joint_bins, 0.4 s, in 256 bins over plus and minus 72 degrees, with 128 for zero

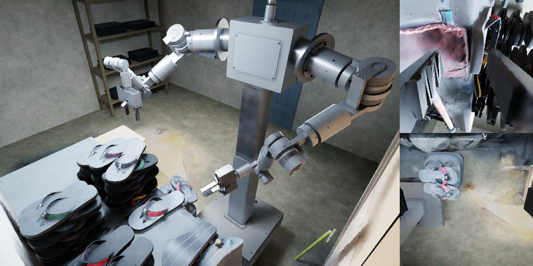R joints 131 -47 -87 -100 38 142 16, 420 -525 221, 1 1 -100, 0 -100 -1, 96. L joints 26 95 78 -81 1 89 107, 447 60 28, 88 -39 -26, 27 -5 96, 35. Camera 1061 580 928, -61 -55 -56, -67 74 0

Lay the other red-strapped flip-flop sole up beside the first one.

128 128 128 128 128 128 128 255 143 125 93 154 138 112 163 92
